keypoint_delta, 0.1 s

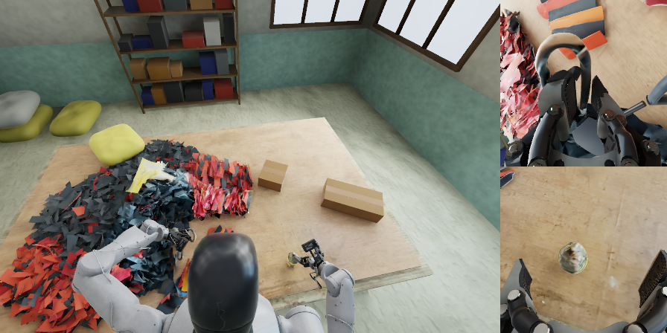R 292 1116 400, -38 57 73, 89 -1 46, 121. L -343 1189 500, 64 74 19, -49 59 -64, 11. Camera 1324, 1 75 66, 100 -1 0

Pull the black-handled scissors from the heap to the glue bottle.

R500500500 L539493504505496486496510473
